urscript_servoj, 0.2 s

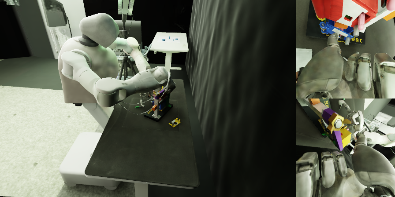R joints 86 -39 9 83 -72 35 -12, 489 -32 232, -35 46 -82, -94 -19 29, 94, tips -67 -41 197, -71 -153 196, -28 -79 96, -7 -84 89, 10 -90 78. L joints 80 -41 -20 86 116 -45 -22, 403 45 62, 56 -69 -47, -82 -55 -17, 92, tips -56 43 197, -57 151 197, -25 77 97, -6 79 93, 13 85 83. Camera 473 -1095 816, -6 84 -53, 100 7 0
servoj([1.5060, -0.6802, 0.1603, 1.4483, -1.2608, 0.6093, -0.2172]) # right
rq_move(2) # right
set_thumb([-0.067, -0.041, 0.197]) # right
set_index([-0.071, -0.153, 0.196]) # right
set_middle([-0.028, -0.079, 0.096]) # right
set_ring([-0.007, -0.084, 0.089]) # right
set_little([0.010, -0.090, 0.078]) # right
servoj([1.3954, -0.7111, -0.3460, 1.4945, 2.0171, -0.7863, -0.3873]) # left
rq_move(18) # left
set_thumb([-0.056, 0.043, 0.197]) # left
set_index([-0.057, 0.151, 0.197]) # left
set_middle([-0.025, 0.077, 0.097]) # left
set_ring([-0.006, 0.079, 0.093]) # left
set_little([0.013, 0.085, 0.083]) # left

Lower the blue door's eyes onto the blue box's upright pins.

rq_move(0) # right
set_index([-0.070, -0.153, 0.196]) # right
servoj([1.3959, -0.7067, -0.3451, 1.4913, 2.0196, -0.7879, -0.3853]) # left
rq_move(11) # left
set_index([-0.057, 0.150, 0.197]) # left
set_middle([-0.026, 0.077, 0.097]) # left
